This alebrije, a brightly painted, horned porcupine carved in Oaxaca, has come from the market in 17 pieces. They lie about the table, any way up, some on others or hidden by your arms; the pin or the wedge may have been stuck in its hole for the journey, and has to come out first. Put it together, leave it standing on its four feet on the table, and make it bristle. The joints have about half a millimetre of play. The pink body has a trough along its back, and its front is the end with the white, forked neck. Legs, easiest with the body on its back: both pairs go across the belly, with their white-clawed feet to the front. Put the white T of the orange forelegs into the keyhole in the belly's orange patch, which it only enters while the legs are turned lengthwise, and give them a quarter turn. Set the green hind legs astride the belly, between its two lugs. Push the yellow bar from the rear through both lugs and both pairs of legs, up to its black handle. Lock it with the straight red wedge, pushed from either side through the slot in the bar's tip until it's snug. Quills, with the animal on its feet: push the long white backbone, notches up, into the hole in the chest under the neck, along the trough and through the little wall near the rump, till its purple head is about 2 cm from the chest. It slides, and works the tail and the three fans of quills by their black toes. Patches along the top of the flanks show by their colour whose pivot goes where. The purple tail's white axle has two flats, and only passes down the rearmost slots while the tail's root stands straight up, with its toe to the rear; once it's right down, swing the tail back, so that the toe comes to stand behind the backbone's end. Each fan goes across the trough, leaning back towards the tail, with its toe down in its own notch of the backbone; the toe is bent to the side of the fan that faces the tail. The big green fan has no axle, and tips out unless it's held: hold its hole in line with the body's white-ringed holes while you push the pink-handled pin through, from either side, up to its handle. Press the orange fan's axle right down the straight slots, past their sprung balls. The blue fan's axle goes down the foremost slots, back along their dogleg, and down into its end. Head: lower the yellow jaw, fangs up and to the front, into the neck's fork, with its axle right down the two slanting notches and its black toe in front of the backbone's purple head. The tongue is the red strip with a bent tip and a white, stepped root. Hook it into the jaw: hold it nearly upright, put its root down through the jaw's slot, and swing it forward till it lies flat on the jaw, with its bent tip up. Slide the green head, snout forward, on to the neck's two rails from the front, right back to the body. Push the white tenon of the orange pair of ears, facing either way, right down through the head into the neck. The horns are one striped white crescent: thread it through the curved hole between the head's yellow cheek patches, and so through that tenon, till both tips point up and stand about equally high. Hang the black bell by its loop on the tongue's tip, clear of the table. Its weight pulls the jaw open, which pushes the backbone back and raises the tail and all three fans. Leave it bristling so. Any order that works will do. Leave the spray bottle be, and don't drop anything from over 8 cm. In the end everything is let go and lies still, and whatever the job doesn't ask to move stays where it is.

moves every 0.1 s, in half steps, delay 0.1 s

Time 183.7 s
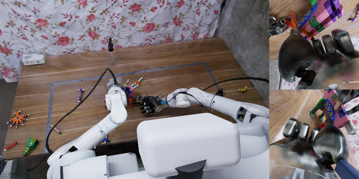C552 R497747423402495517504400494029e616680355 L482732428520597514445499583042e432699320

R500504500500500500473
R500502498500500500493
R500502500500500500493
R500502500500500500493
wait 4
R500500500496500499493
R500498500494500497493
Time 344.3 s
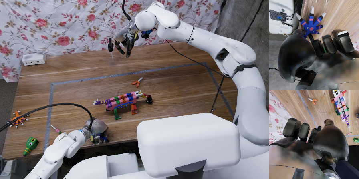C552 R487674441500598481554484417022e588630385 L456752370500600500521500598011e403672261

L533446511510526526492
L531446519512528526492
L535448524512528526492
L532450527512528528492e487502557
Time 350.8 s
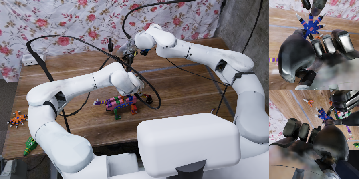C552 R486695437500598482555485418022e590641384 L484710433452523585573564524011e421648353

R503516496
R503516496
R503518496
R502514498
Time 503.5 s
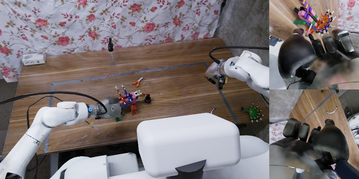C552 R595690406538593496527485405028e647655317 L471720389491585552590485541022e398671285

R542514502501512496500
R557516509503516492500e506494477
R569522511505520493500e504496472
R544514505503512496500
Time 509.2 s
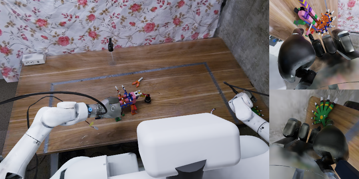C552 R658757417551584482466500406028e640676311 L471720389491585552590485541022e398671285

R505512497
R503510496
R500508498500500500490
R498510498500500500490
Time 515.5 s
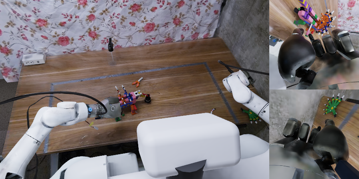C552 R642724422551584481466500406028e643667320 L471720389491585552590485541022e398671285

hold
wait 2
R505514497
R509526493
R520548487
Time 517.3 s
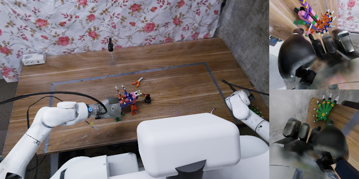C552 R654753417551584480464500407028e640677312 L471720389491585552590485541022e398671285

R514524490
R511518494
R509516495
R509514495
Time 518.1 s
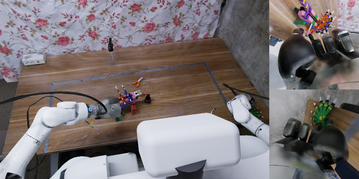C552 R657759415551584480463500407026e639679311 L471720389491585552590485541023e398671285

R500508498500500500478
R500508500500500500482
R502504500500500500493
R500504498500500500493
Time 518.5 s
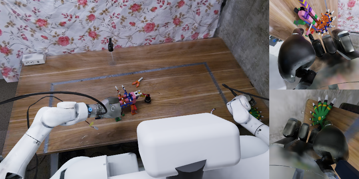C552 R658760415551584480463501407011e638679311 L471720389491585552590485541023e398671285

R500502498500500500493
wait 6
L500496502499498494500
L500492502500496490500
L499484506499492478500
L501478506499492467500
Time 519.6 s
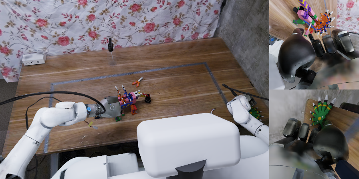C552 R658760415551584480463501407011e638679311 L471718389495585552589480542023e399672283

L497478508500490464500
L497478506500488464500
L499478506498486461500
L499478506498488461500
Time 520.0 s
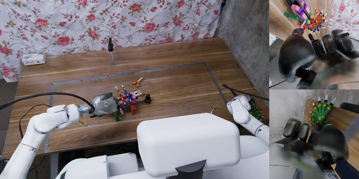C552 R658760415551584480463501407011e638679311 L472713391513584552578459547023e402677278

L499478508500488462500
L498476510500488462500
L499476508498488461500
L496476510500488462500
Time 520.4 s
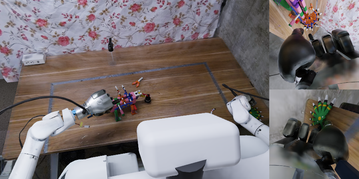C552 R658760415551584480463501407011e638679311 L473707392532578553561440552023e407683273

L496474510500488462500
L499476508500488462500
L501476508500488462500
L501478506498488461500
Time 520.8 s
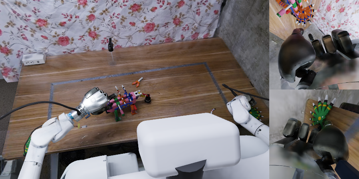C552 R658760415551584480463501407011e638679311 L472701394547567557539426555023e412689269

L501478508498488461500
L501478508500490462500
L501478506500490462500
L501476508498488461500
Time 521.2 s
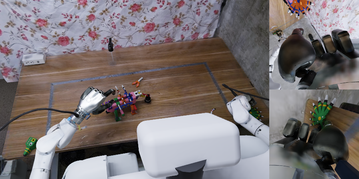C552 R658760415551584480463501407011e638679311 L473696395559553561514419557023e419695266

L503476509498488461500
L503476507500490462500
L503476507500490462500
L503478509500490462500
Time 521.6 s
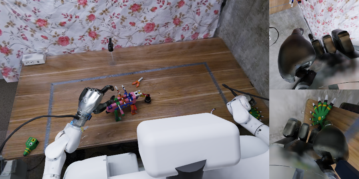C552 R658760415551584480463501407011e638679311 L473690396567536565488419557023e428700264

L503478509500490464500
L503478507499490465500
L501482504500492474500
L504488503499494482500
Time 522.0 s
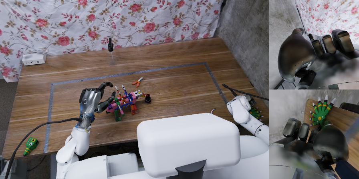C552 R658760415551584480463501407011e638679311 L474685398569520569466425556023e436704263

L500494502500496490500
hold
hold
hold
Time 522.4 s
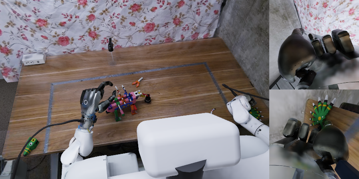C552 R658760415551584480463501407011e639679311 L474684398569516571460427555023e440705261

hold
R498494500 L503502507496496499500
R498486500 L506502511494490501500
R488472502503494496493 L519498521488482500500
R476456508505488493493 L526498530482476497500
R456458511506478489493 L531492535477478490500
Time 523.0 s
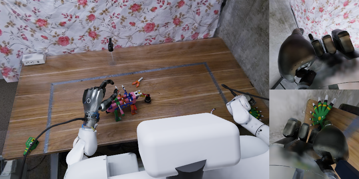C552 R656757414553583482466501406011e640677310 L476685402561522576455431556023e446706260

R441464513508470485493 L533490537472480487500
R429474513509466483493 L532490541470488485500
R426480509507466483493 L534486544470494483500
R455490505504478490493 L518484529483496489500
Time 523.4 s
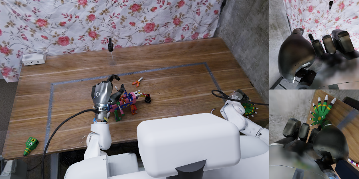C552 R644750417564577498486509401011e642674308 L482687410555535576444448565023e459709259

R454488507505478491493 L518478527485504490500
R444478511508472487493 L522492538473508490500
R454486507505480493493 L516484529485506494500
R457488505504480490493e498506488 L517474531486510496500
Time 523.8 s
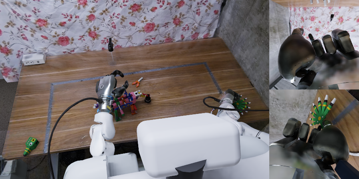C552 R634748418568572512504513401011e642672307 L486687416559543568443464573023e464711267

R442478511506470485493e498506486 L522490538474516496500
R454486507505478491493 L512478530486508496500
R458486508505480491493 L513470530488512498500
R444480511508472487493 L521488536476520500500
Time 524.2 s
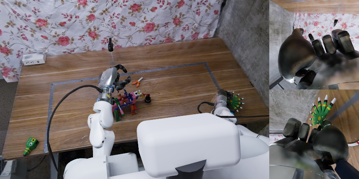C552 R625745420571566526520516403011e642672305 L490687421566551555448477583023e464713278

R456486507505480491493 L509482532488512502500
R457488505504480488493 L505476535489512504500
R442480511506470485493e499500494 L517492535477520505500
R454482509505478491493e498506488 L505484531487512504500
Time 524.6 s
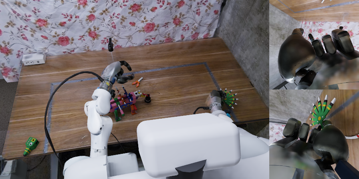C552 R616742421571558541538517409011e643671306 L495688426572559538460491591023e461713293

R461484506505482491493 L505476535489512506500
R445476514508472487493 L515492537478518509500
R456484511505478491493 L507484531487512508500
R458484510506480489493e499502496 L509478534488514510500
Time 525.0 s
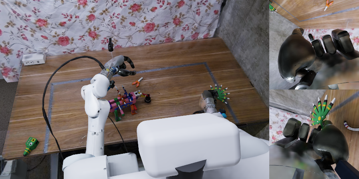C552 R606739423567551554554517418011e643671305 L497687431573565522470502595023e457710310

R442480511506472485493e499504496 L517490535478520513500
R458482510505480491493 L507486531487512508500
R460478510505480491493 L507476533488510510500
R445474514508472485493 L517492533477516515500e460434591
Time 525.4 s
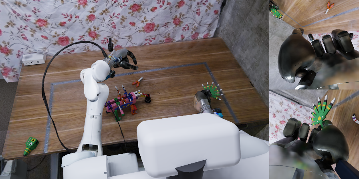C552 R597737424561544566567515428011e643671305 L500687436570571506479513597023e453703325

R458480512505480491493e499504496 L512486530486512512500e455444570
R458484510505480491493e497510493 L500480536488508514500
R445476514508472487493 L508490538479512517500
R462480512507480491493 L510486530486510512500
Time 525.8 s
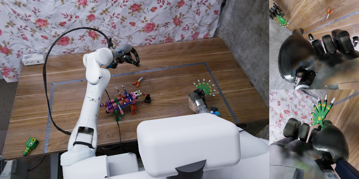C552 R587734426552537577580511441011e643671305 L504688441563576488487526596023e447692338

R460478512508480489493 L511478534486510514500e473418567
R441478513508472485493e497504504 L519490535477512519500e478392579
R458480512506480489493e495512495 L499488534487506516500
R462478512505482491493 L500476538487504516500
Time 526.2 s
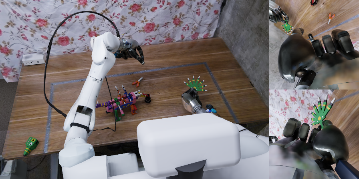C552 R577731427541530586590506456011e643670307 L508688445555579472492538592023e446677352

R445472516508472487493 L514490539477508519500
R459476514507478491493 L518484529484508514500e514402551
R459478514508480489493e495510503 L517476531486504512500e524390544
R443478513508472485493e493514507 L508486542479502519500
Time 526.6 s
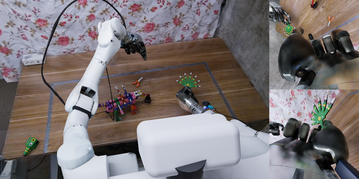C552 R568728429528524593596500471011e643669309 L511688450546578458493550586023e450660361

R461476514507482491493 L505484533486502514500
R463472518507482491493 L515472521493502509500
R443476515508472487493 L513482518493502507500
R460478512507480491493e493512509 L508488511495502505500
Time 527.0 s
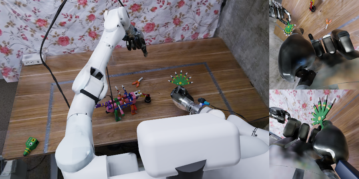C552 R558725430514519597599493487011e642671311 L512688456539577449489558580023e460642367

R461478514508480489493e492516511 L508482503
R447476516508472485493 L504488503
R463474518507482491493 L500496502
R461476516507482491493 Le490496500
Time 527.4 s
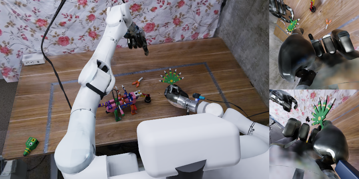C552 R548722432498514599599485504011e641673316 L513686456537577448488559580023e466634367

R443478513508472485493 L502494500e488496500
R461478514507480491493 L487496506
R463476517507482491493e486516522 L489494506
R451480513508476489493e483518530 L495494503
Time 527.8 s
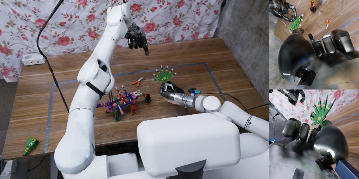C552 R540719433484511598596477518011e639674321 L514686456537577448489559580023e466634367

R457474516507480491493 L498496502
R467476517507484493493 L498496502e490500500
R470482512505486493493 L498496502
R472484510505488495493 L491496505
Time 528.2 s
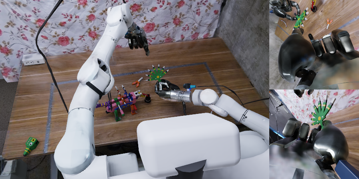C552 R532717435471509595590470531011e637676326 L514686456537576448489560580023e466633367

R476484510505490495493 L493494503
R482486509505492497493 L496496501
R487488508502494498493e499488520 L496498501
R487490506502494498493e501486520
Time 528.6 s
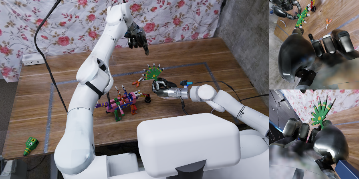C552 R527715436465509593587467536011e635677330 L514686456537577448489559580023e465633367

R487490506505494497493
R487490506505494497493
R489490506503494496493
R493490505
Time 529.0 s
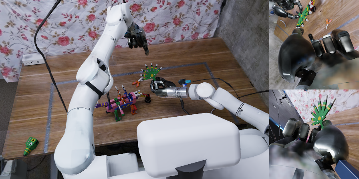C552 R525715436461509592585465539011e635675333 L513686456537577448489559580023e465633367

R497490506
R499494504
R499494504
R499496504
R499496504
R500496502
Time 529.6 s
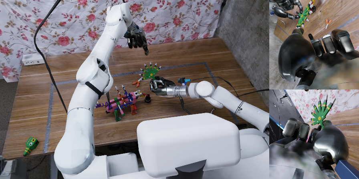C552 R524714437460508591584464540011e634675334 L513686456537577448489559580023e465633367

R500496502
R500496502
R500496502
R500496502
R500496502
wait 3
L505510495
L510520489
L516538478500500498500
L516548474
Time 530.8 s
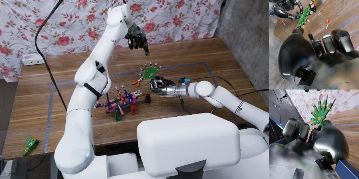C552 R525714437460508591584464540011e634675334 L515687455537577449489558580023e462637367

L514546476
L511538479
L513528484e478514497
L510524485e480506497
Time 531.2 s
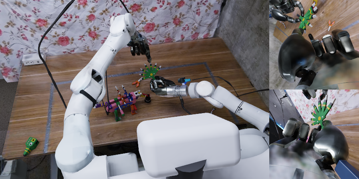C552 R525714437460508591584464540011e634675334 L518695451538577448490559580023e457645366

L499518492
L501508496
L507510493
L507514493
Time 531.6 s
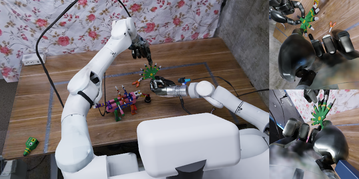C552 R525714437460508591584464540011e634675334 L519698449538577449489559580023e454647366

L507514491e488498498
L505512493e486494500
L496504499
L497496504500498500476
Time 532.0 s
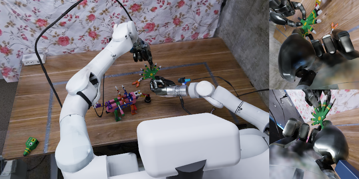C552 R525714437460508591584464540011e634675334 L520701447538577448489559580023e453647366

L502496500500500498476
hold
hold
hold
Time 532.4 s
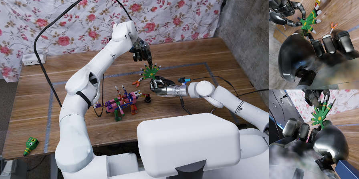C552 R524714437460508591584464540011e634675334 L520700448538577448489559580005e452647366

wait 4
R500500498500500500519
R500500498500500500519
R500500498500500500513
R500500500
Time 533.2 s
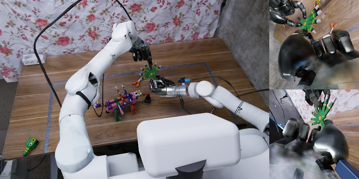C552 R524714437460508591584464540022e634675334 L520700448538577449490559580004e452647366

hold
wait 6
R503500492
R504500486
R501506466493498505500
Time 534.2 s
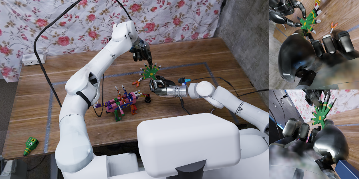C552 R525713436460508591584464540023e635675333 L520700448538577448490559580004e452647366

R496508449490498511500
R481516438483496516500 L495492495504504501499
R470524435479494521500 L489482490506508501499e466488497
R475518456485496516500 L487486494506506501499e468484497
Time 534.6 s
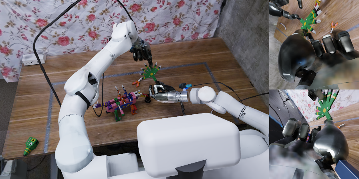C552 R522715427458512590586475544023e637674330 L520699447537577448492558581004e450647365

R474522458483496516500 L469474493514510502499
R466524446479494519500 L462458482520518501499
R471522453483494516500 L468466483516516500499
R471522453483496518475 L464472482516516502499
